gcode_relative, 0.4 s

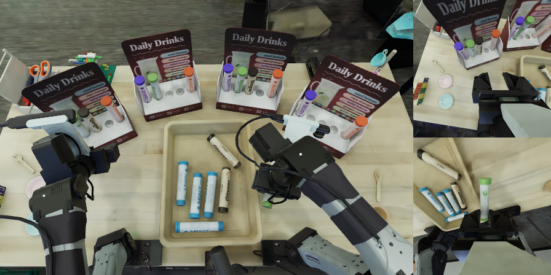R 149 -160 138, 3 -3 -100, -29 -96 2, 27. L 268 319 184, 70 10 -71, 14 -99 0, 49. Camera -13 3 844, 43 1 -90, 0 -100 -2

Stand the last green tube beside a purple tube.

T1 G91 G1 X11.3 Y-34.0 Z-25.3 A0.9 B0.2 C-2.8 S10.4
T2 G91 G1 X0.0 Y0.0 Z0.0 A0.0 B0.0 C0.0 S49.6
